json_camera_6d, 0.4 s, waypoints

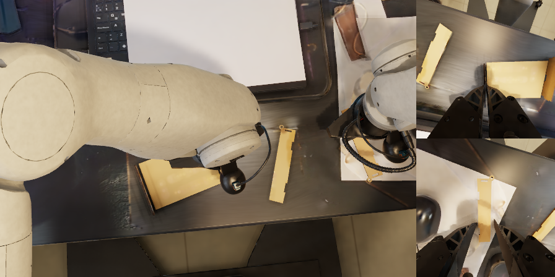R 256 -12 959, 0 20 98, -94 32 -7, 39. L 13 30 941, 0 19 98, -93 36 -7, 3. Camera 951, 0 -20 -98
{"right": {"position": [0.256, -0.012, 0.959], "rotation": [0.332, 0.923, -0.193, -0.943, 0.324, -0.070], "gripper": 0.039}, "left": {"position": [0.013, 0.030, 0.941], "rotation": [0.368, 0.912, -0.180, -0.930, 0.361, -0.074], "gripper": 0.003}}

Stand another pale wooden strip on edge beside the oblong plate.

{"right": {"position": [0.258, -0.013, 0.958], "rotation": [0.332, 0.925, -0.187, -0.943, 0.326, -0.062], "gripper": 0.000}, "left": {"position": [0.013, 0.031, 0.941], "rotation": [0.371, 0.910, -0.185, -0.929, 0.363, -0.077], "gripper": 0.016}}
